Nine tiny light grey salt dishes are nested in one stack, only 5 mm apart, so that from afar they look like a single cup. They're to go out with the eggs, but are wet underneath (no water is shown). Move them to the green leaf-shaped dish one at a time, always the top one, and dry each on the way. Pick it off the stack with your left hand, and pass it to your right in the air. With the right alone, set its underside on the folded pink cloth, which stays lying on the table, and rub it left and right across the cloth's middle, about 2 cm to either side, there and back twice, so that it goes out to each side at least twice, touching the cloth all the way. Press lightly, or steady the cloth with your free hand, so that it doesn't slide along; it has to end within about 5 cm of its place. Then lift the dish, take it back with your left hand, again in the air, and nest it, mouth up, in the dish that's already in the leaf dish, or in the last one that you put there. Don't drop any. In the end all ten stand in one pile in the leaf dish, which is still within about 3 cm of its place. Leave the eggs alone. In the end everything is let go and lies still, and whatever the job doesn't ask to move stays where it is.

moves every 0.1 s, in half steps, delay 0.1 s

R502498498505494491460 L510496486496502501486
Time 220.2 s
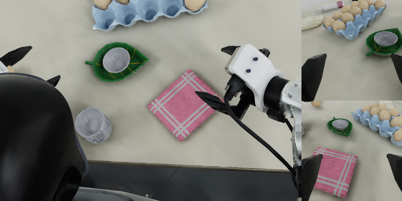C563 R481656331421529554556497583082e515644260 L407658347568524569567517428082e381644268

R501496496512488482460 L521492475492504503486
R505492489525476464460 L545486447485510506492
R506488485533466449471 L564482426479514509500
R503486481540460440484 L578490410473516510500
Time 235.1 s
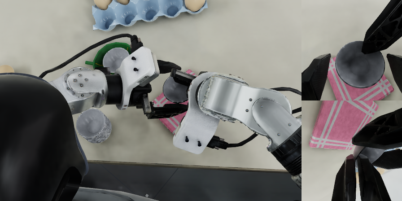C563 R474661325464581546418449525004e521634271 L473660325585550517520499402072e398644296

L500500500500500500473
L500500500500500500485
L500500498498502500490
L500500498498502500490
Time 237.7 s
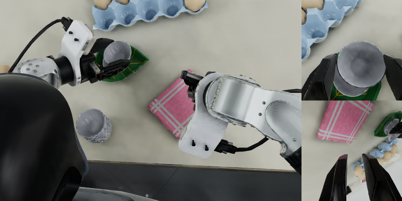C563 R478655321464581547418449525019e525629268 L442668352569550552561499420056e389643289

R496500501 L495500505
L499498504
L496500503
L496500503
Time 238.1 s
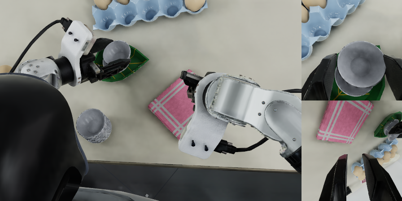C563 R477655321464581547418449525019e525629268 L441668353569550553561499421056e389643289

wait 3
L496504499
L492508499
L490520497
L490528497
L494526499
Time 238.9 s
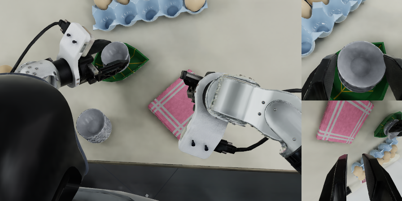C563 R477655321464581547418449525019e525628268 L439670353568550554563499422056e389644288

L502520498
L503510495
L503506495
L501504496498502502514
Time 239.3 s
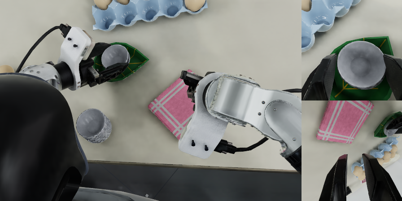C563 R477655321464581547418449525019e525628268 L439673354568550554563500422056e389644288

L501504496498502502513
L503504495498502502508
L504502497
hold
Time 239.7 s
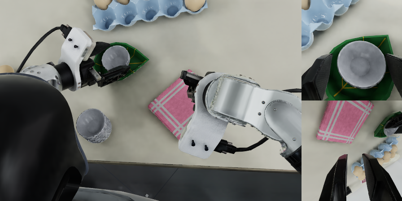C563 R477655321464581547418449525019e525628268 L439673353568551554562500422067e389644288

hold
L500486500
L500472500
L499450490500502498500
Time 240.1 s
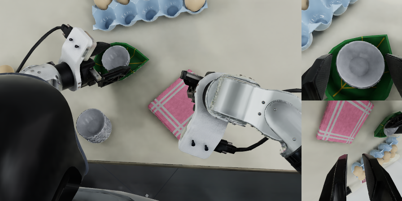C563 R477655321464581547418449525019e525628268 L439672353567551553562500421067e389644288

L498436482499504496500
L488444441499506496500
L478462404497508496500
L473478383499510496500
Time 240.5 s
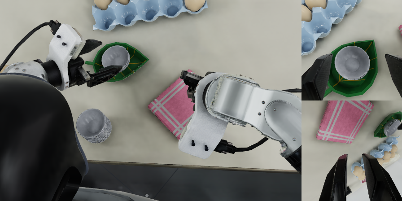C563 R477655321464581547418449525019e525628268 L438664349569551551560500420067e385642287

L476480384503512495500
L479486394505510495500
L483486405507510495500
L487488435508506497500
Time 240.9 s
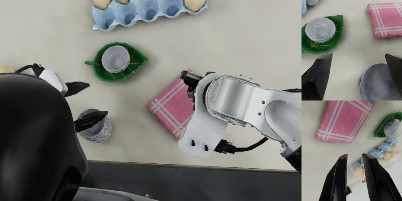C563 R477655321464581547418449525019e525628268 L432664325572552545555497416067e376639267

L488490459508504499500
L494494483
L497500492
hold
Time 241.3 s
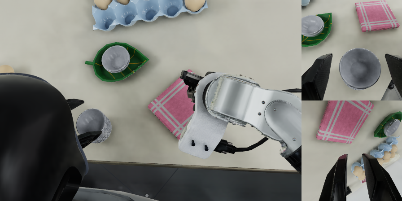C563 R477655321464581547418449525019e525628268 L430662318574550545552500415067e374636258

L497504496
L497504496
L497504496
L498504498
hold
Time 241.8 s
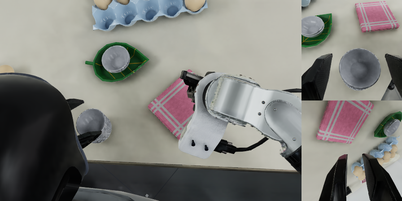C563 R477655321464581547418449525019e525628268 L430662318574549545552500415067e375636257

hold
L500512498
L500520498
L500522498
L500522498
